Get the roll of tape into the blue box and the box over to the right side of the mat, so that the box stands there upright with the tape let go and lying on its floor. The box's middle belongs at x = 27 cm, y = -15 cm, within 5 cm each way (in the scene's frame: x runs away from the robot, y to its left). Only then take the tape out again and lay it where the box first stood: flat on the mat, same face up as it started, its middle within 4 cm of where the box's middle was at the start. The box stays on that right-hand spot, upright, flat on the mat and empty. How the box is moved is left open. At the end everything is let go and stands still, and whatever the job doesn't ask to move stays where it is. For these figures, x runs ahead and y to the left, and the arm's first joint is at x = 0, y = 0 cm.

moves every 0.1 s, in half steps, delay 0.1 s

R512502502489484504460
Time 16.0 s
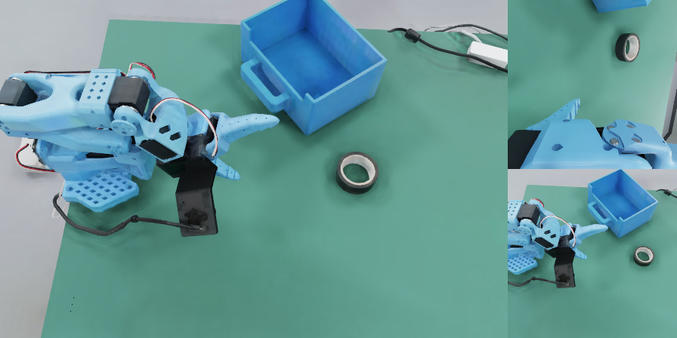C561 R498630319563577491424564510116

R527498504478468505460
R536504506468454510460
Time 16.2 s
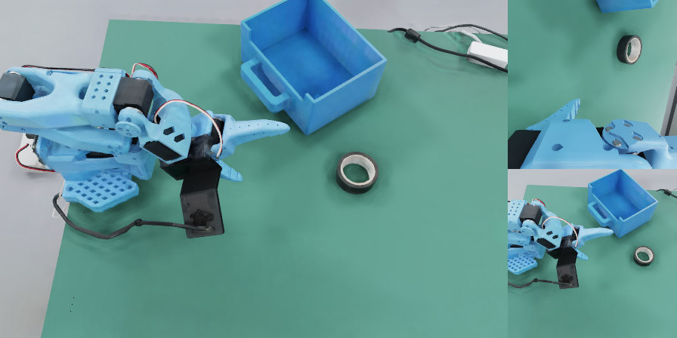C561 R500631319562578491422563502096

R546504507461446512460
R549506506460442514460
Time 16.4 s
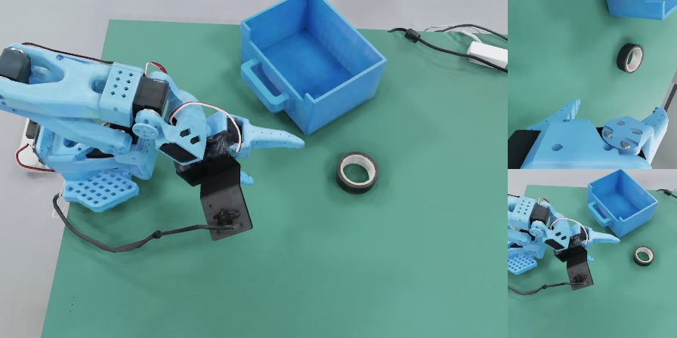C561 R504631319561579492421558480067

R550506505460442511469
R550506505463442511485
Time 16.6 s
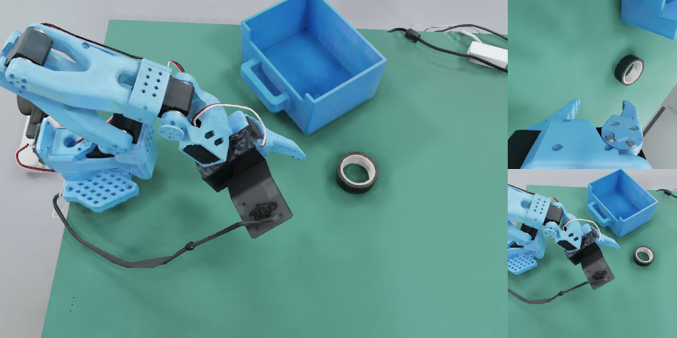C561 R508632319558581493425549456039

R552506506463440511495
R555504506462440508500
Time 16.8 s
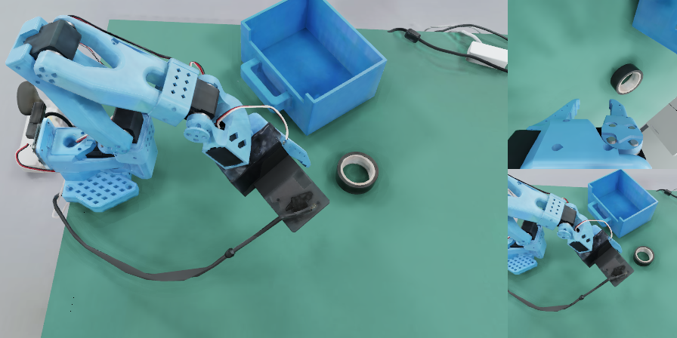C561 R513633319555583493434538435030

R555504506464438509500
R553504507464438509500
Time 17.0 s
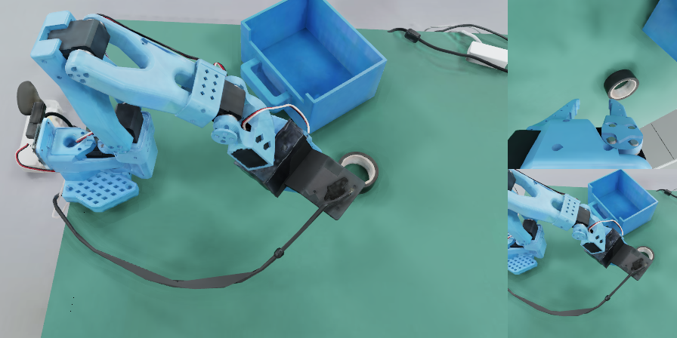C561 R518634319553585494450526417030

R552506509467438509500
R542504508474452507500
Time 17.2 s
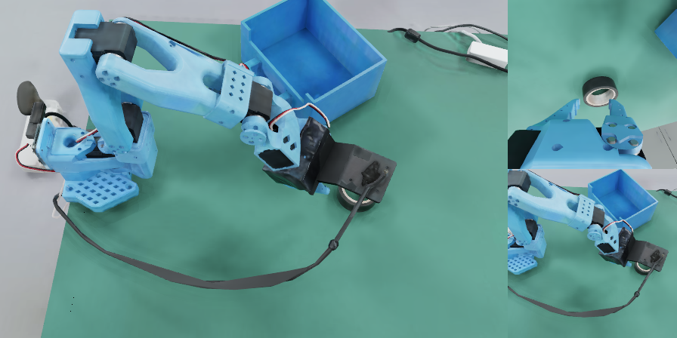C561 R524634320551586495469513406030

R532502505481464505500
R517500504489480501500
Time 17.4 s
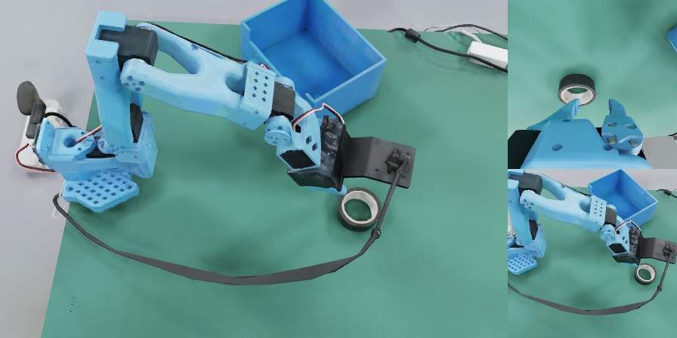C561 R527635320549587496484504401030

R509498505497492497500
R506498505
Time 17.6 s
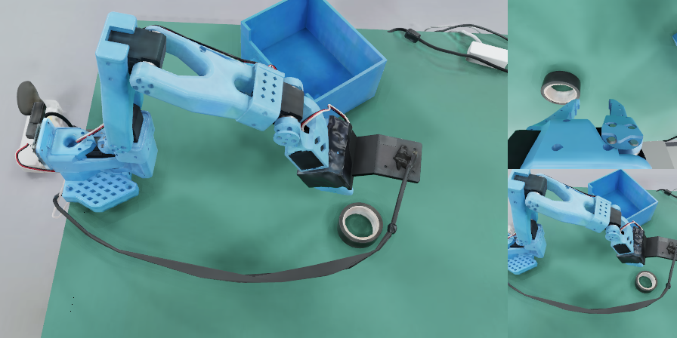C561 R528635320549587496488502401030

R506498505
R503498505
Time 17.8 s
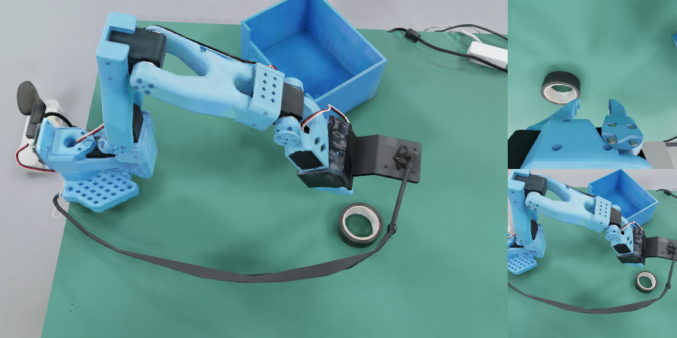C561 R528635320548587496488502401030

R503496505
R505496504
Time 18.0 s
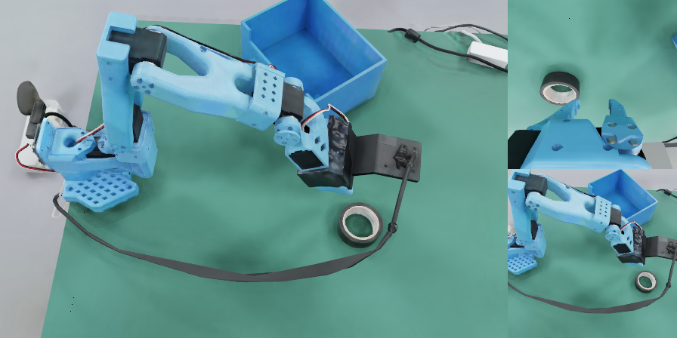C561 R528635320548587496489501401030

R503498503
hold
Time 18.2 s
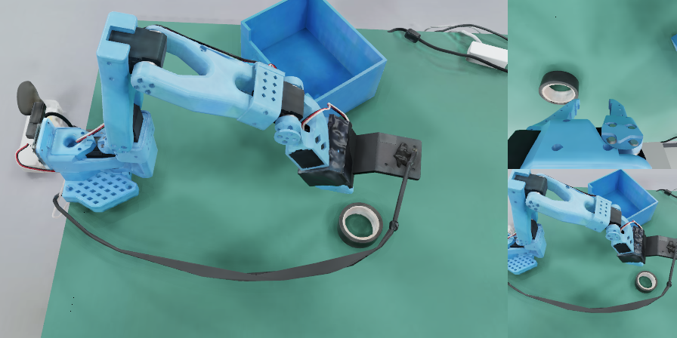C561 R528635320549587496489501401030

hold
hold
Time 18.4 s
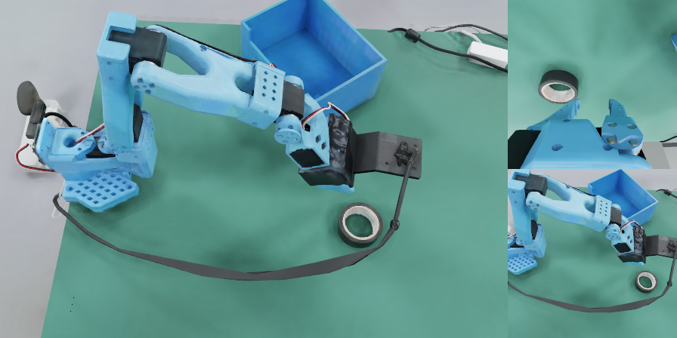C561 R529635321549587496490501401030

R498500470500512500500
R495500439500524500500
R492500424500530500500
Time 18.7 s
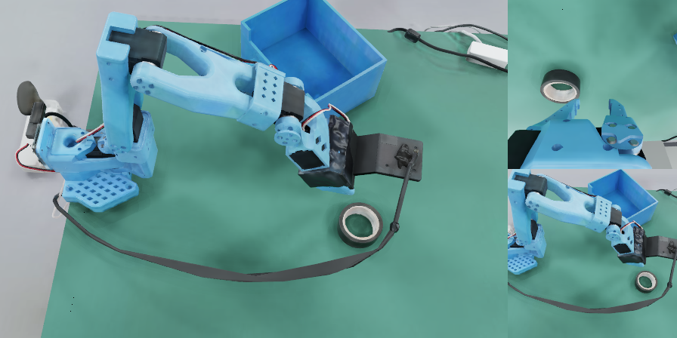C561 R529635318549587494486501401030

R492502431500528500500
R491504441500524503500
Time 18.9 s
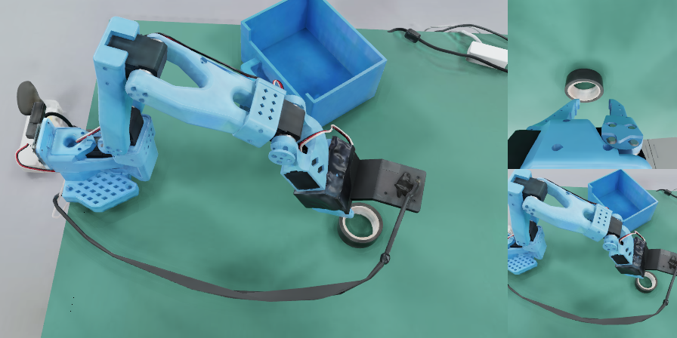C561 R528635311548587489476501403030

R494504467500514503500
R496514479500508500500
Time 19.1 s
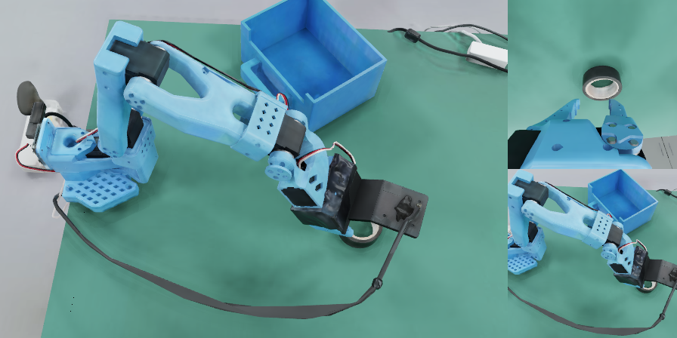C561 R528635306548587486470501405030

R500524482502506501500
R497520485500506503500
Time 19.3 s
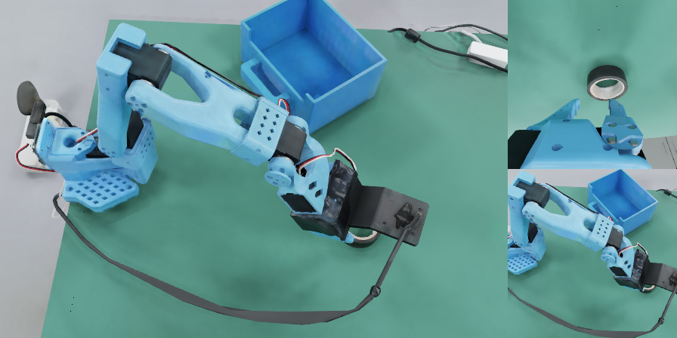C561 R528636305548587485468501405030

R500516490
R504516493
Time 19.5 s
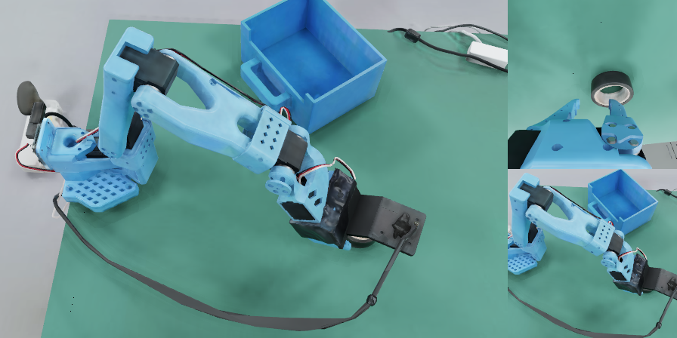C561 R528638304547587485467501406030

R501518493
R501516493
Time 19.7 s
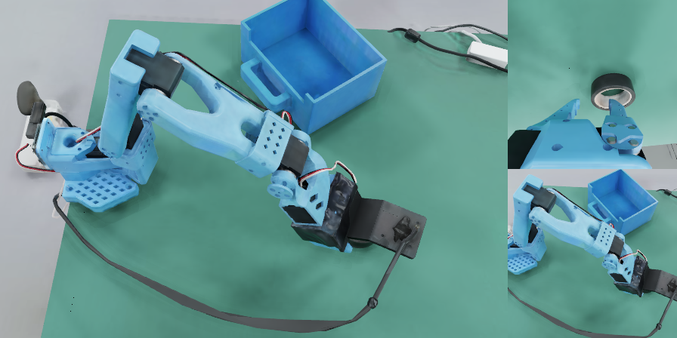C561 R528640304547587485467501406030

R501514493
R502514494
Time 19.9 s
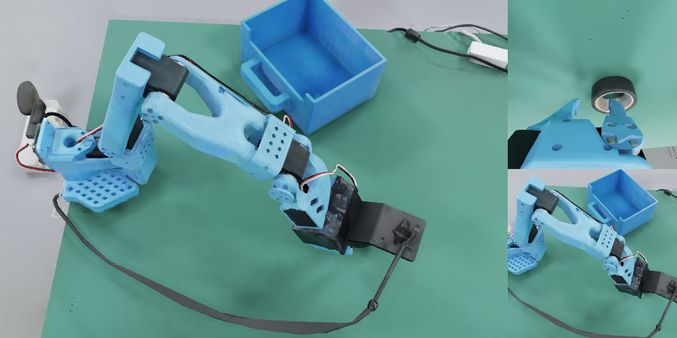C561 R529642303547587485467501406030

R502514494
R499508494
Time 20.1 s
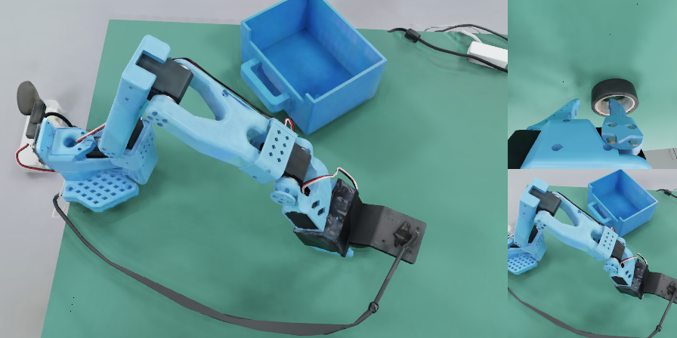C561 R529643303547587485467501406030

R498502496
R498500496
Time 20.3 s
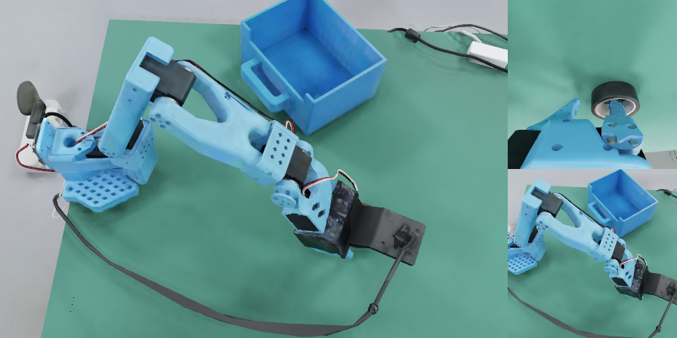C561 R529644303547587485467501406030

R497500495
R499500494
R498500496
R498500496
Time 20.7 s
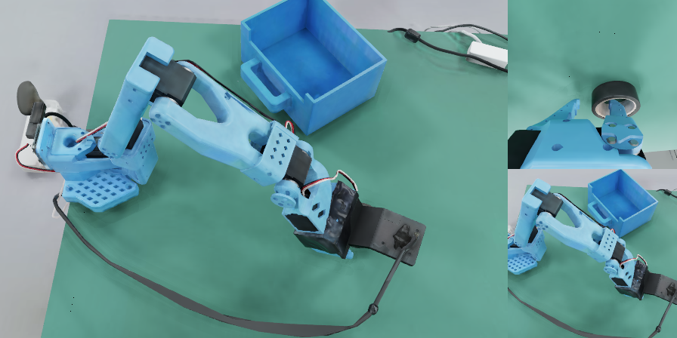C561 R529644303547587484467501406030

hold
hold
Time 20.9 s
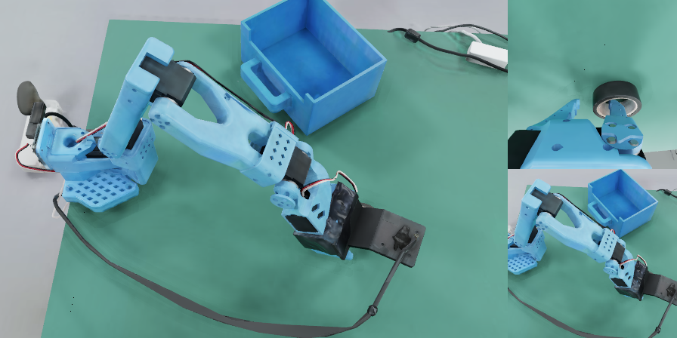C561 R529644303547587484467501406030

hold
R500500500500500500470
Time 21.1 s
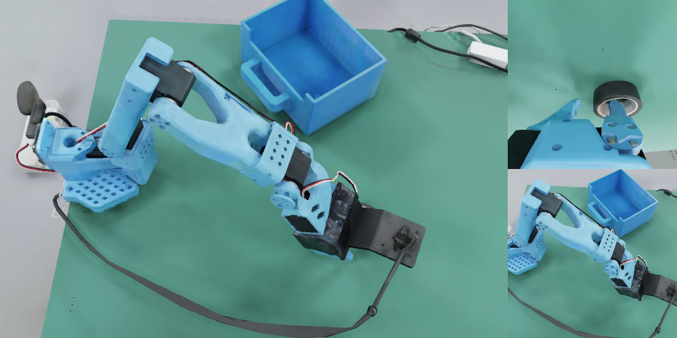C561 R529644303547587484466501406030

R500500500500500500470
R498500499500500500483
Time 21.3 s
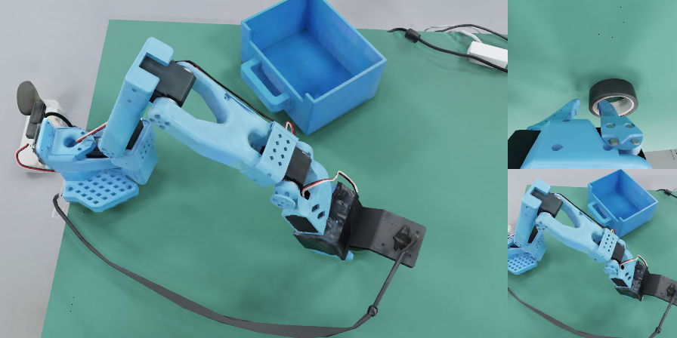C561 R529643303547587484466501406013

R499500502500500500493
R500500500500500500492
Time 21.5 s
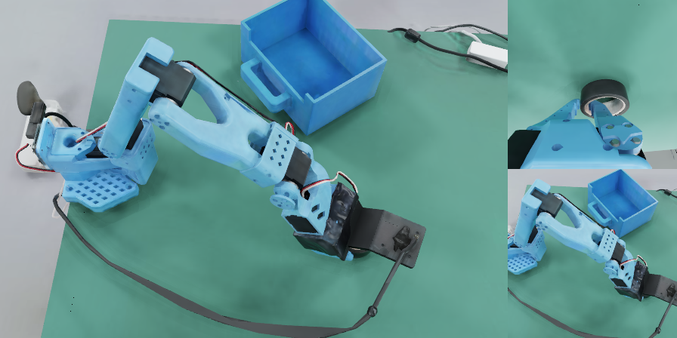C561 R529643302547587484466501406009

R503498500500500500492
R497472513500496500493
R491444526500492500493
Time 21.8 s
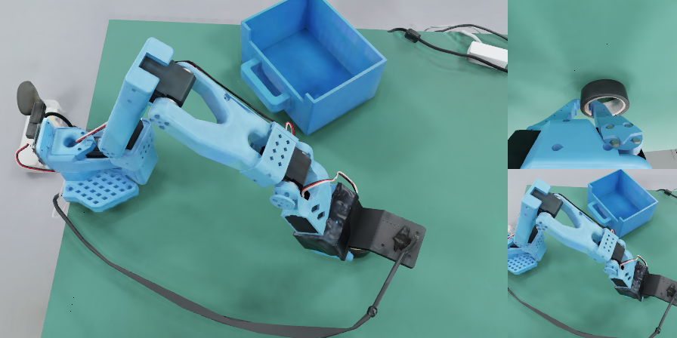C561 R529643303546587484466501406009

R490410541498486496492
R482400557500480497493
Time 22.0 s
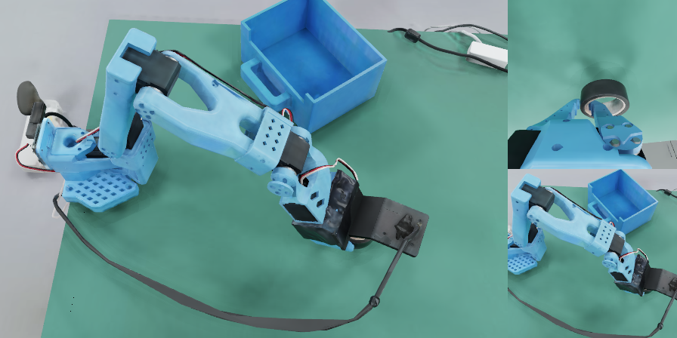C561 R528636305547587485469501405009

R478410578500470497493
R475428593500462497493
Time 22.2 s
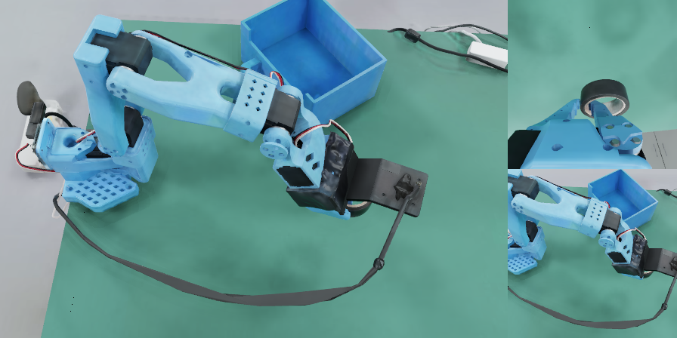C561 R525626311547587489476501403009

R474456611501454496493
R474478618501448496493
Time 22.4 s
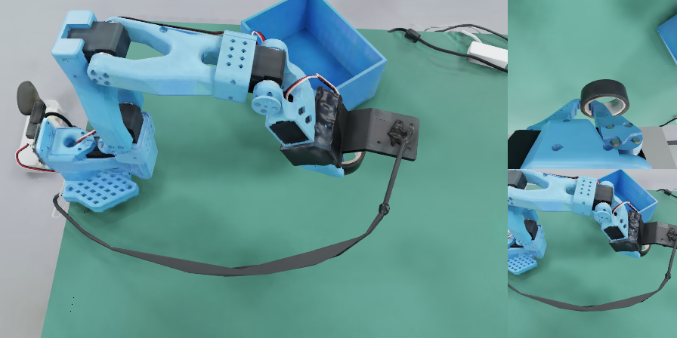C561 R523620321549587496491501400009

R470496622502444501492
R470502622502444501493
